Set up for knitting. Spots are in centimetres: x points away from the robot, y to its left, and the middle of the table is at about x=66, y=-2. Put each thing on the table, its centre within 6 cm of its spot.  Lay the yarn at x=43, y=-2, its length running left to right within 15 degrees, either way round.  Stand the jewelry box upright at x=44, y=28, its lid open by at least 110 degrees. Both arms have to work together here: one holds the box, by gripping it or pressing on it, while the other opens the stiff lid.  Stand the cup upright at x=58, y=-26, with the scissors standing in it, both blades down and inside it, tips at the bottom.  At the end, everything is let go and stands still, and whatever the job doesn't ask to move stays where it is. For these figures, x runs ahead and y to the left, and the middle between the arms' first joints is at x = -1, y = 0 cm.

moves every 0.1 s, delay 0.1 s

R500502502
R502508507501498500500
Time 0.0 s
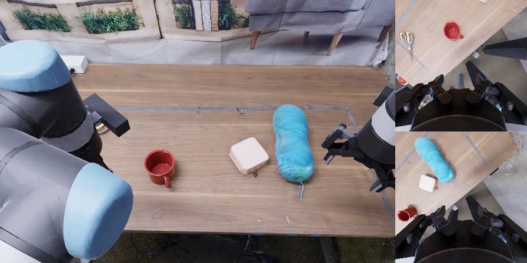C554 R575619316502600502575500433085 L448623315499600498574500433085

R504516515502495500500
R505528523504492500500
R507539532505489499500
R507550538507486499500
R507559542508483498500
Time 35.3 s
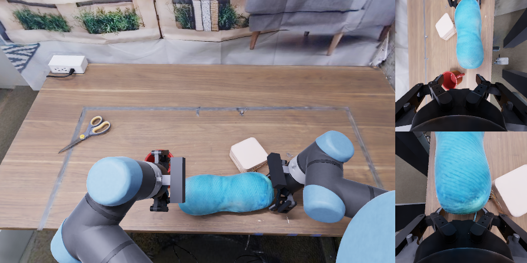C554 R553692335470595500499499600085 L480658331521589542500542409085

R505503498
R505502497
R504502497
R504501497
R503501497
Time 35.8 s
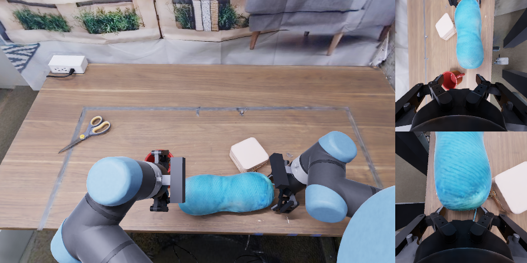C554 R555693335470595500499499600085 L480658331521589542500542409085

R503501497
R503501498
R503500498
R503500498
R503500498
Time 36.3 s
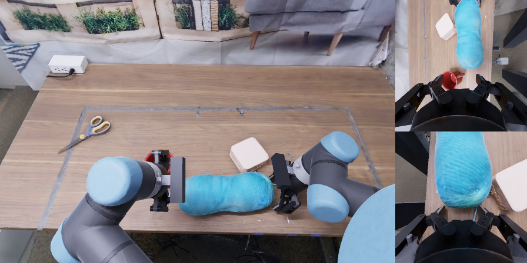C554 R556693334469595500499500600085 L480658331521589542500542409085

R504500498
R504500499
R504500499
R503500499
R502499499
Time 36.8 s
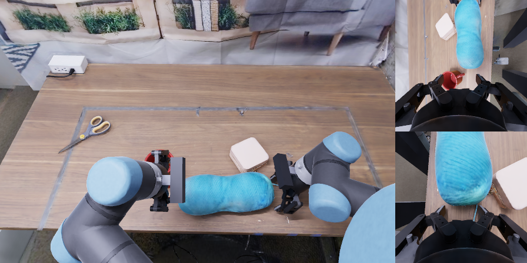C554 R557693334469595500499500600085 L480658331521589542500542409085

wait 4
R502497501500501501500 L503502504498501499500
R503495502 L507504508497502498500
R503495502 L507504509497502498500
R504494503500501502500 L510504512497503496500
R505493504500502502500 L512505514496503496500
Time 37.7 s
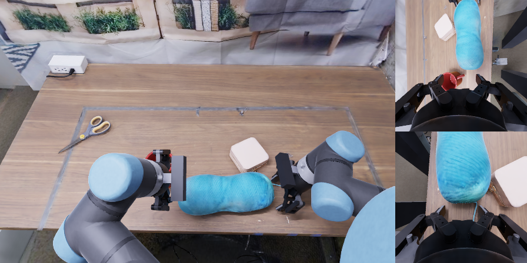C554 R558692334469595500500500600085 L481659332522589539499540409085

R506491505500502503500 L514505516496504495500
R506490505500502503500 L515506518495504495500
R506490505500502503500 L516506519495504494500
R506490505501502503500 L516506519495504494500
R506490505501503503500 L516506519496504494500
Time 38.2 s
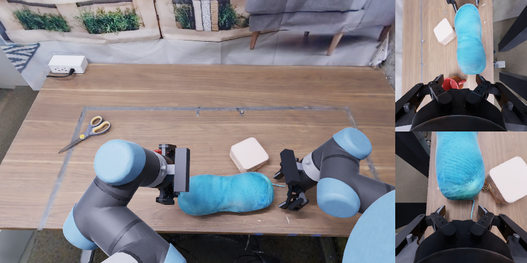C554 R560690335467594500502500600085 L485661336527590535498536407085

R506490505501503503500 L516506519496504494500
R507490506501503503500 L516506519496504495500
R507490506500503503500 L516506519495504495500
R507490506500502503500 L516506520495504495500
R507490506500502503500 L516506520495504494500
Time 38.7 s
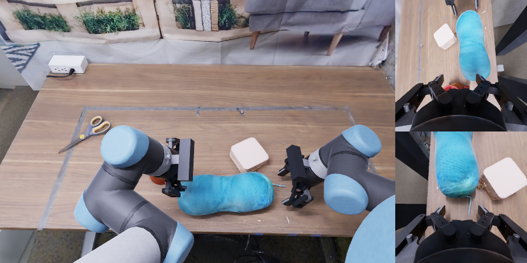C554 R562686337464593502505500600085 L490663341534590528495531405085

R506491505500502502500 L514505518496504495500
R505491506501502503500 L514505518496504495500
R505491507501503503500 L514505518496504495500
R505491508501503503500 L515506519495504495500
R505492509501503503500 L516506519495504494500
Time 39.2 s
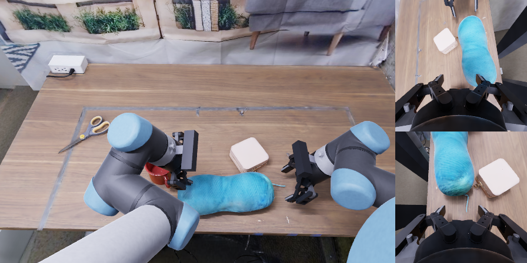C554 R564684338462592503507500600085 L495665346540589522492527404085

R505492509501503503500 L516507519495504494500
R504492510501503504500 L516507519495504494500
R504493509500503503500 L514507517495504495500
R503493510500503504500 L514507517495504495500
R503494511500504504500 L514507517495504495500
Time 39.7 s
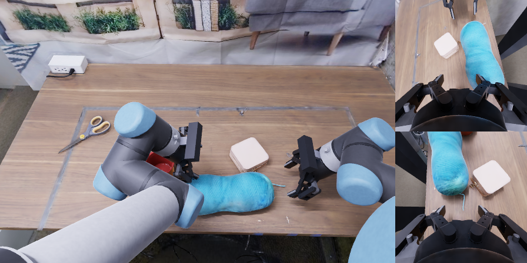C554 R566681341459591505510499599085 L500667351546588515489522403085

R502495512500504504500 L515508518495504495500
R502496512500504505500 L516508518495504495500
R502496513500504505500 L516508518495504495500
R502496513500504505500 L516508518495504495500
R502496512500504504500 L515508517495504495500
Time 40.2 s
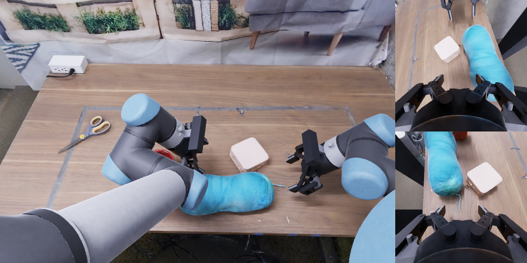C554 R567679345455589507514499599085 L504670355551586508486518403085

R501497512500504504500 L515508516495504495500
R500498513501504504500 L515509516495504495500
R499499513501504505500 L516509516495504495500
R498500514501504505500 L517509516495504495500
R498500514500504505500 L517510516495504495500
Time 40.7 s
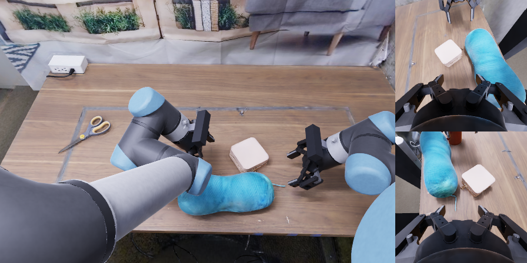C554 R567678348452587510517499598085 L509672359555583501483513402085

R498500515500505505500 L517510516495504494500
R498499514500504505500 L516510516496504495500
R497500514500504505500 L516510515496504495500
R496501514500504504500 L517510515496504495500
R495503513500504504500 L517510515495504495500
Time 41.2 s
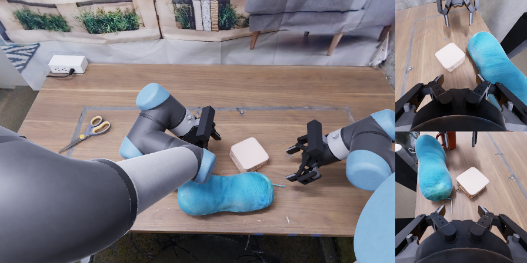C554 R567677352449585512521499598085 L515675363560580495479509403085

R494503513500504504500 L517510515495504495500
R493504512500504504500 L516510514495504495500
R492503512501503504500 L515510513495503495500
R492503511501503504500 L514509513496503496500
R493503510501503503500 L513508512496503496500
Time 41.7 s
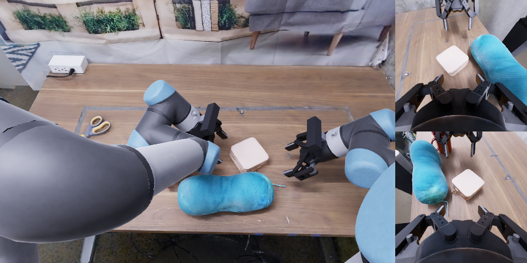C554 R566678356446583515526499597085 L520678367563577488475506403085

R494503508500502503500 L510507510497502497500
R494503507500502503500 L509506509498502497500
R494503507 L508506508498502497500
R493503506 L507505508498502498500
R493503506500501502500 L507505508498501498500
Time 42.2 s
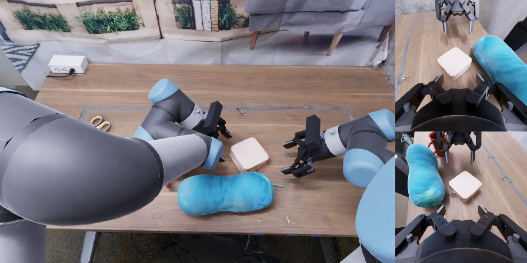C554 R565678358444581516528500596085 L523680369565574484473504404085

R494503506 L506505508498501498500
R494503505 L506505507
R495503505500501502500 L505504507498501498500
R495503504 L505504506
R495503504 L504503506
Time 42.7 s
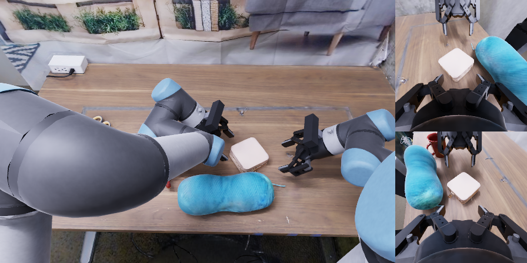C554 R564679360443581517529500596085 L525681370567572482471502404085

R495502504 L504503505499501499500
R495502503500501501500 L503503505
R495502503 L503503505499501499500
R496502503 L503503505
R496503502500501502500 L503503505
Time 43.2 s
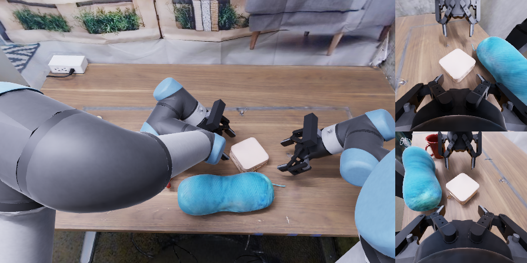C554 R563679361443580518530500595085 L526682371567571480470502405085

R496503502 L503503504499501499500
R496503502 L503503504
R496503502 L503503504
R496503502 L503502504499501499500
R496502502 L503502504
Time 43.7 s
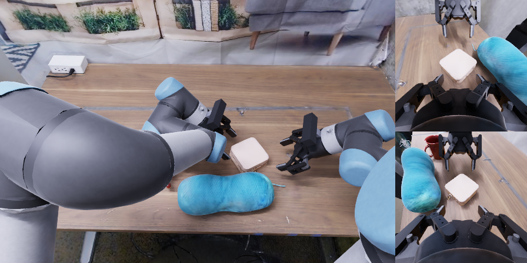C554 R562679362442579519530500595085 L528683372568571479469501405085

R496502502 L503502504499501499500
R496502502 L503502504
R496502502 L502502504
R496502501 L501502503
R497502501 L500502503
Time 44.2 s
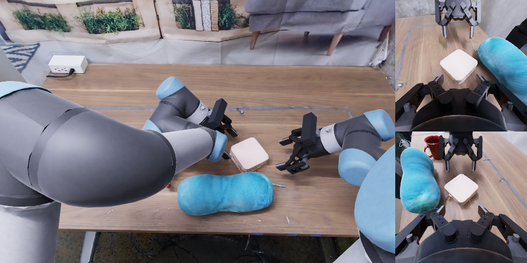C554 R562679362442579519531500595085 L528683373568570478468500405085

R497502501 L500501502
R497502501 L500501502
R497502500 L500501502
R497502500 L500501502
R497501500 L500501502
R498501500 L500501502
R498501500
R498501500
R498501500
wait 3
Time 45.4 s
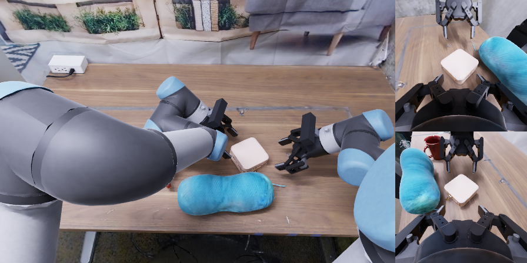C554 R562679362442579519531500595085 L529683373568570478468500405085

hold
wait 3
R500502500500501500495 L500502500
R500503500500501500495 L501504499
R498507501500500501483 L503509499
R497510501500500501484 L504514498499499499500
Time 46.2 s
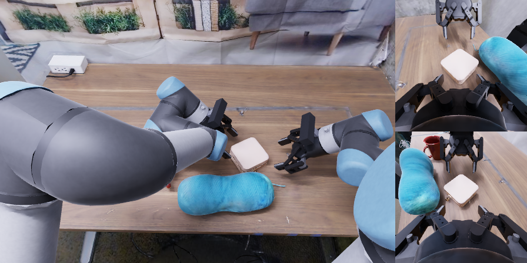C554 R561680363442579519531500595082 L529684373568570478468500405085

R496511500500500501488 L504515498
R496512500500500500475 L505517497
R496512500500500500486 L505517496
R496512500499500500486 L505518495
R496511499499499500487 L505517495
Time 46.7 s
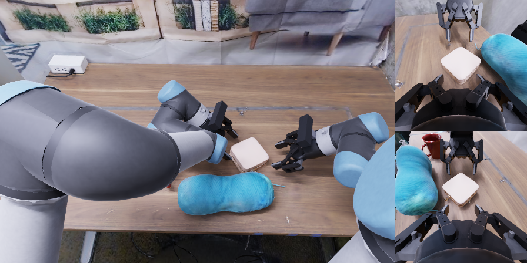C554 R561682363441579519531500595067 L529687374569569478469501405085

R496510499499499500487 L505516495
R496510499499499500488 L504515495
R496509500500500500488 L504514495
R497508500 L504513495
R497507500 L504513494
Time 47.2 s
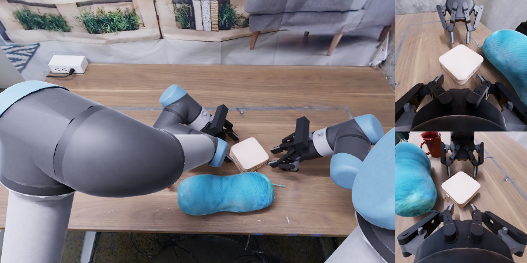C554 R559685364441579518530500595042 L531691374569569478470501405085

R497507499 L503512494
R498505499 L503510495
R497505499 L503509495
R496504499 L503508495
R496503499 L504507495
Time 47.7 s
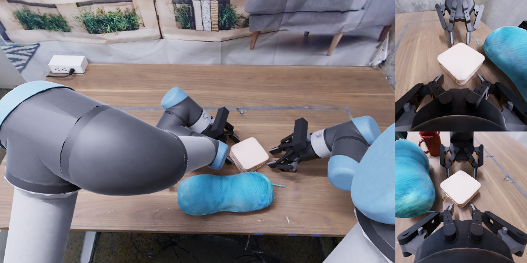C554 R559687364441579519531500595042 L532693373569569478470501405085

R496503499 L504507495
R496503499 L504506495
R496503499 L504506495
R496503499 L504506495
R496503499 L503506495
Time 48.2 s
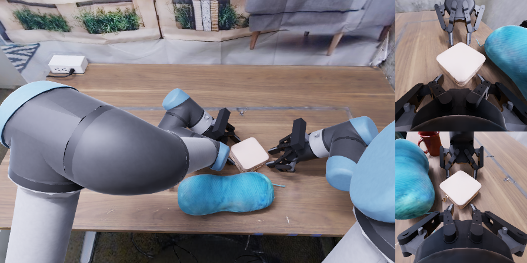C554 R558687364441579519531500595042 L533694373569569478470500405085

R496502499 L504505495
R496502499 L504505495
R495501499 L504505495
R495501499 L504504495
R495501500 L504504495
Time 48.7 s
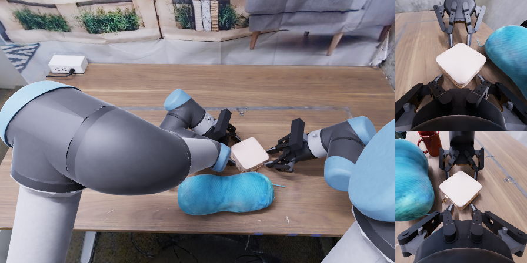C554 R557688365441579519531500595042 L534694373569569478470500405085

R495501500 L504504495
R496501499 L504504495
R497501499 L503504495
R498501499 L502504495
L501504495
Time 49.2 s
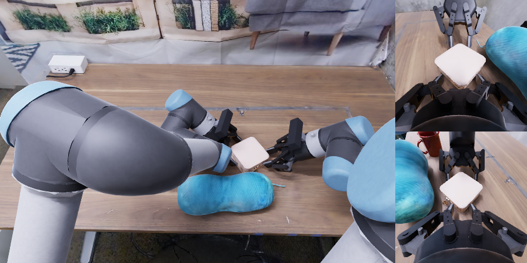C554 R556688365441579519531500595042 L535694372569569478470500405085

R499501499 L501504496
L501504496
L501503497
L500503497
L500503498
R499500499 L501503498
R498500499 L501502498
R498498499 L501500498
R498495499 L501498498
R499489499 L501492498
R499483499 L501485498
R499477500 L501479498
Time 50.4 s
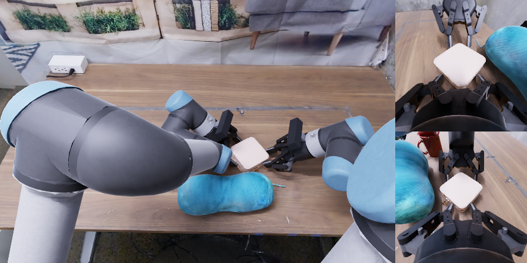C554 R556687365441579519531500595042 L535694372569569478470500405085

R499473500 L501473499
R499471501 L501470499
R500470501 L501468499
R500469501 L501467500
R500469501 L502467500
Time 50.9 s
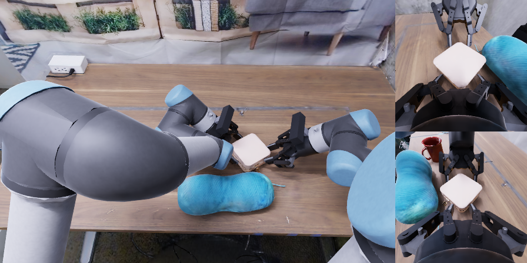C554 R555681364441579518531501595042 L535689371569569477470499405085

R500468501 L502467500
R500468501 L502466501
R501467502 L502465501
R501467502 L502464502
R496469501 L497466502
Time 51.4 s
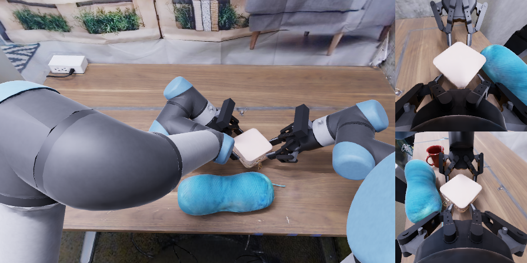C554 R555673364441579518531501595042 L534681371568569477470499405085

R490471500 L492467501
R485477500 L487473501
R481482499 L483478501502501500500
R478487499501501500500 L480483500
R476491498 L478487499501502499500
